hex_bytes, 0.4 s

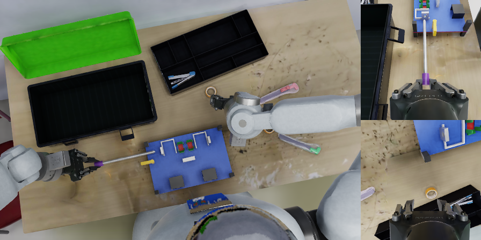R 131 1267 333, -12 89 43, -99 -14 2, 52. L -254 1297 127, 49 86 11, 22 0 -98, 16. Camera 1343, 0 98 20, 100 0 0

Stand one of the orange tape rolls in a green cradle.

7FF8EA8EB83464C5577DE800800800800800800FFF
